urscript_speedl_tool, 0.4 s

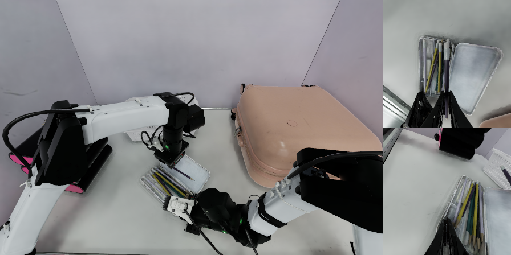R -41 575 260, -79 47 38, 26 -31 92, 0. L -61 506 381, -8 100 2, 54 3 84, 5. Camera 601, 1 66 75, 100 -2 0

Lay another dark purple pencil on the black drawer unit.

speedl(in_tool([0.000, 0.000, 0.000, 0.00, 0.00, 0.00]), a=5) # right
rq_move(255) # right
speedl(in_tool([0.015, -0.005, -0.043, -0.02, -0.02, 0.00]), a=5) # left
rq_move(255) # left
